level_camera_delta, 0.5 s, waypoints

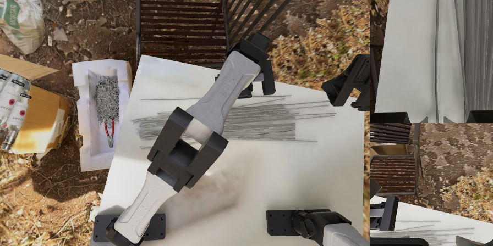R 371 399 167, -2 65 76, 100 -1 4, 73. L 144 627 223, 18 98 2, 7 0 -100, 24. Camera 642, 6 98 20, 100 -6 0

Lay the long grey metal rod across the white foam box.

R500500500500500500500 L500506500499502500501
